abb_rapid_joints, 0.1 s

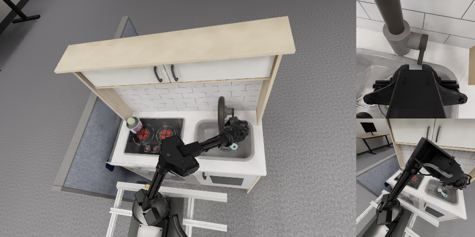R joints -48 38 2 63 44 -104, 361 -256 35, 65 15 -75, 23 -97 1, 19. Camera 5 -251 746, 44 28 -85, 15 -96 -24
MoveAbsJ [-48.3,38.0,2.1,63.0,44.2,-103.9], vmax, fine, tool0;
g_MoveTo 19.2;

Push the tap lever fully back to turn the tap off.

MoveAbsJ [-49.7,38.3,5.6,67.3,43.1,-110.4], vmax, fine, tool0;
g_MoveTo 15.6;
